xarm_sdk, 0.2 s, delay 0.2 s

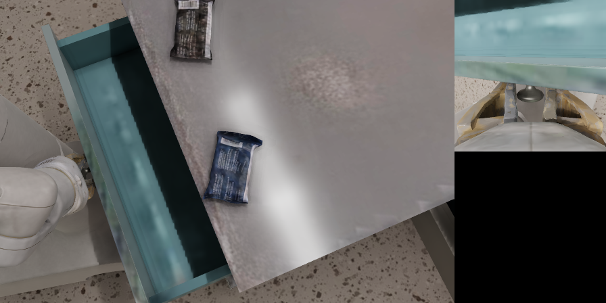R 119 -38 -173, 15 44 -88, 19 -89 -42, 32. Camera 329 -299 625, 6 30 -95, 98 -19 0
arm.set_servo_cartesian([118.5, -37.6, -173.5, -154.9, -12.3, 6.3])
arm.set_gripper_position(168)

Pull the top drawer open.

arm.set_servo_cartesian([112.1, -40.3, -173.4, -155.1, -12.3, 6.1])
arm.set_gripper_position(0)
